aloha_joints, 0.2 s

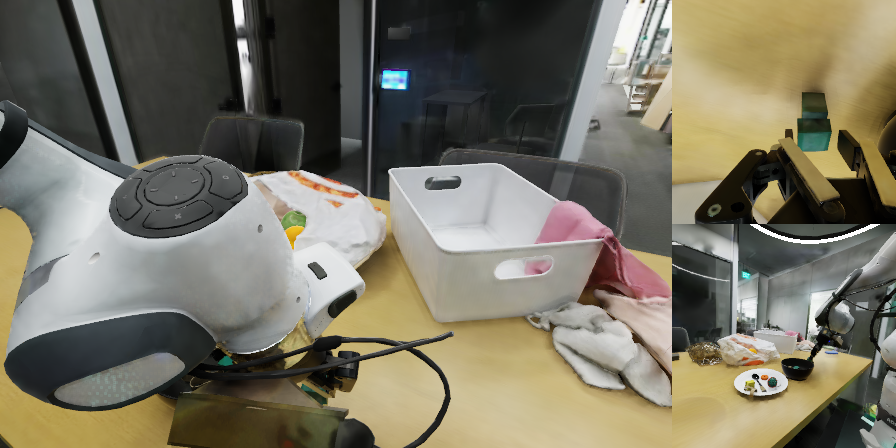R joints -19 -22 -7 -165 26 164 -60, 387 -181 69, 39 0 -92, -15 99 -6, 49. Camera 114 -328 457, 82 33 -47, 36 -93 -2
[-0.335, -0.380, -0.118, -2.877, 0.456, 2.862, -1.042, 0.56]

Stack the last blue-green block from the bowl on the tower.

[-0.454, -0.525, 0.026, -2.865, 0.323, 2.680, -0.863, 0.55]
